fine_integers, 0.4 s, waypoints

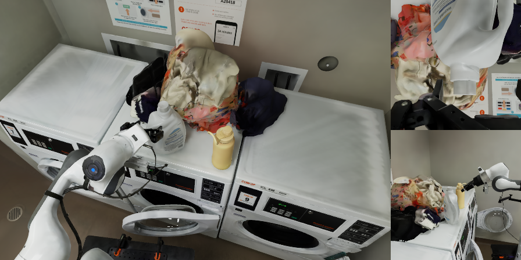R 501 -108 296, 82 -21 -54, 22 97 -4, 87. Camera -42 -334 1077, 57 5 -82, 9 -100 0
50119,-10792,29633,2137,21361,-1733,8721

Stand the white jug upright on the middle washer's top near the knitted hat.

53362,-12250,30996,2510,20847,-1470,8716
